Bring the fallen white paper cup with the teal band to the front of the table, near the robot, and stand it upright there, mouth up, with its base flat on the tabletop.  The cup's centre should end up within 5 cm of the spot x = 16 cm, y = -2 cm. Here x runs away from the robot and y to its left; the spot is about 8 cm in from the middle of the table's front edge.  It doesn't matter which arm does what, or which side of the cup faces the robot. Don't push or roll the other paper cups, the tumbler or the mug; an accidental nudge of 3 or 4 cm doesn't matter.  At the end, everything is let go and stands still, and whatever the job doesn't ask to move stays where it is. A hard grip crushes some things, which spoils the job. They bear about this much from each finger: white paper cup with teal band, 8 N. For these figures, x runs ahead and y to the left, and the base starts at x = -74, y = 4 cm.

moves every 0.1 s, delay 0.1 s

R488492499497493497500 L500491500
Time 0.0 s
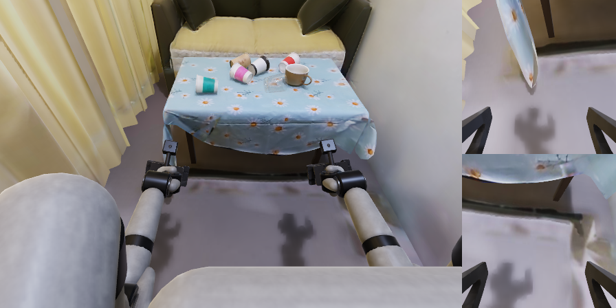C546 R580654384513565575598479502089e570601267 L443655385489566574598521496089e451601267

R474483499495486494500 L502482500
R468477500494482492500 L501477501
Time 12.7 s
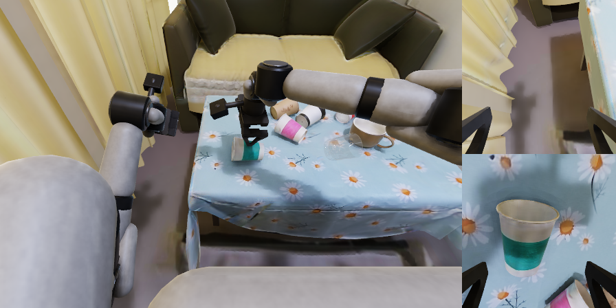C546 R509605378491598520488479597089e572540306 L443600385489566574598521496089e444594276

hold
hold
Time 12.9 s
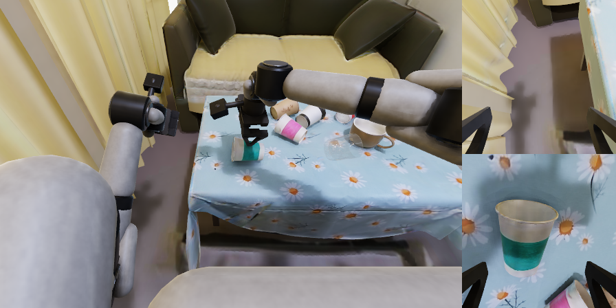C546 R509605378491598520488479597089e572540306 L443600385489566574598521496089e444594276

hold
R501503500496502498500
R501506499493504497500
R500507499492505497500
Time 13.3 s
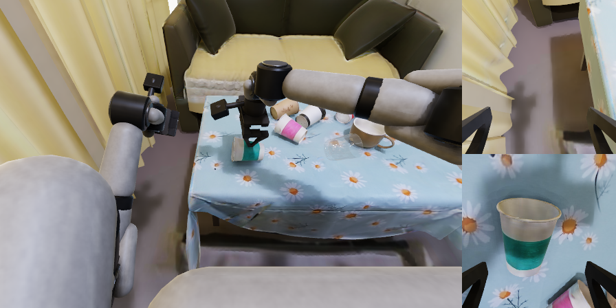C546 R510607378492598516489483598089e571540307 L443600385489566574598521496089e444594276

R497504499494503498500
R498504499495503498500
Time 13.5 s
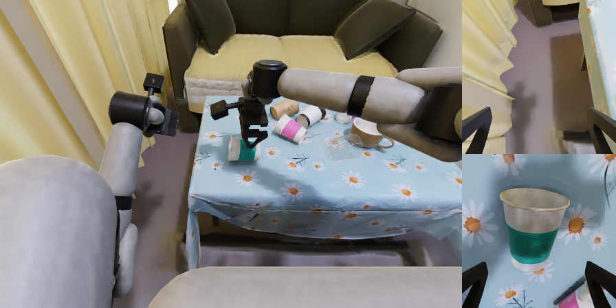C546 R510608377494599511492489599089e568539308 L443600385489566574598521496089e444594276

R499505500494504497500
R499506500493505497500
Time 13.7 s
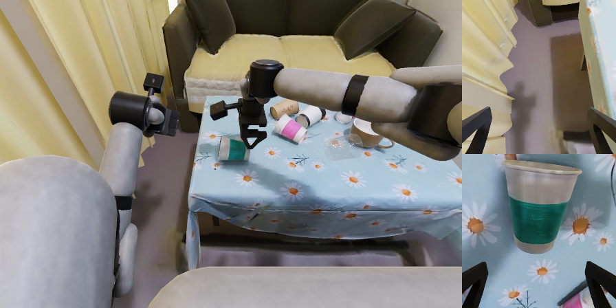C546 R510610377496600507494493600089e566539308 L443600385489566574598521496089e444594276

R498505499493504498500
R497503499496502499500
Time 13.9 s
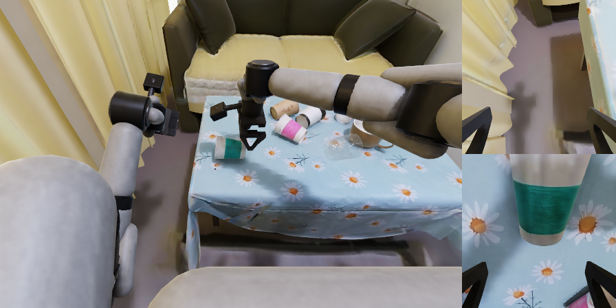C546 R510611377498600501497498600089e563539309 L443600385489566574598521496089e444594276

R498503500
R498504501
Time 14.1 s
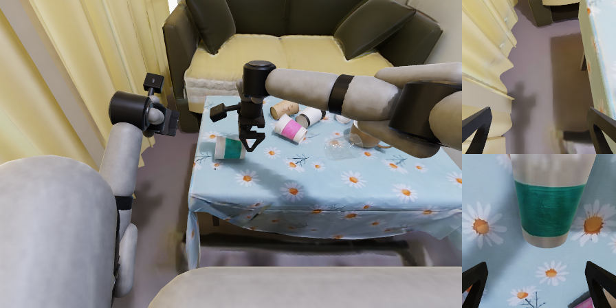C546 R510612377499600499498501600089e561540309 L443600385489566574598521496089e444594276

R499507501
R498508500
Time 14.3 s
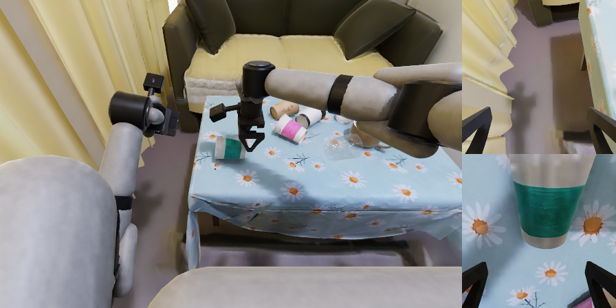C546 R510613377500600499498501600089e561540309 L443600385489566574598521496089e444594276

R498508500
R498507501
